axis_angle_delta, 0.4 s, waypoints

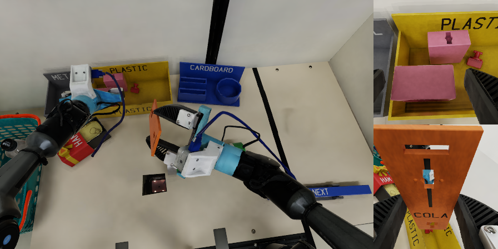R 321 -4 254, 56 83 -7, 64 -37 67, 56. L 531 177 100, 71 -2 -70, -4 -100 -1, 91. Camera 114 -36 706, 41 -7 -91, -13 -99 2

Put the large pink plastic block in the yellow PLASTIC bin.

right position: 3.2 -0.1 -0.1; rotation: 0.03 0.77 -0.63 6.7; gripper: 1.6
left position: -3.7 0.7 4.1; rotation: 0.80 0.30 -0.51 2.8; gripper: 9.2
